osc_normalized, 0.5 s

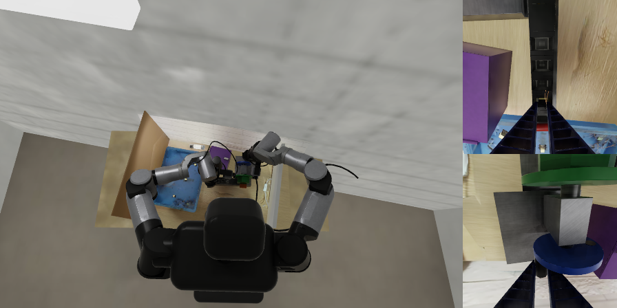R 433 -112 89, 0 16 -99, 2 99 16, 17. L 327 82 66, -1 -10 -100, -100 4 1, 16. Camera 66 -12 1362, 30 0 -95, 2 -100 1

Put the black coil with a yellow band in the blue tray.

[0.000, 0.000, 0.000, 0.000, 0.000, 0.000, 1.00, 0.003, 0.000, 0.013, 0.000, 0.000, 0.000, 0.98]
